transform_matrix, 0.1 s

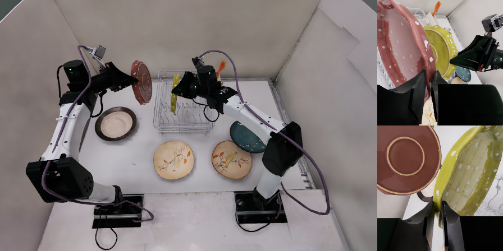R 417 49 283, 63 69 -35, 36 -66 -66, 12. L 417 212 350, 69 -70 -17, -47 -62 63, 12. Camera -105 8 852, 52 -2 -86, -3 -100 0
right matrix: 0.688 0.355 0.633 0.417 -0.293 -0.662 0.690 0.049 0.664 -0.660 -0.351 0.283; gripper: 0.012
left matrix: 0.550 -0.466 0.693 0.417 0.360 -0.617 -0.700 0.212 0.754 0.634 -0.171 0.350; gripper: 0.012

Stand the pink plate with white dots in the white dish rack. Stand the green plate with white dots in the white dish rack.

right matrix: 0.658 0.417 0.627 0.415 -0.291 -0.627 0.722 0.052 0.695 -0.658 -0.291 0.283; gripper: 0.000
left matrix: 0.558 -0.481 0.677 0.416 0.347 -0.605 -0.716 0.211 0.754 0.634 -0.170 0.348; gripper: 0.000
